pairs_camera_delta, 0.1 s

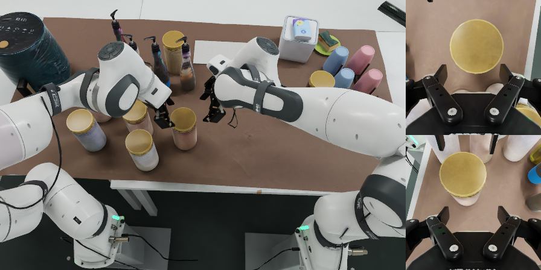R 3 -86 1040, -48 42 77, -12 -90 41, 83. L -104 -67 1024, 34 40 85, 5 90 -44, 82. Camera 1077, 0 -44 -90

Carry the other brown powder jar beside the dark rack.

R: position x=-14 y=+9 z=-13 rotation rx=-1.7 ry=-0.6 rz=+3.7 grip=-1 | L: position x=-5 y=-3 z=-8 rotation rx=-0.1 ry=+2.7 rz=-0.2 grip=+1
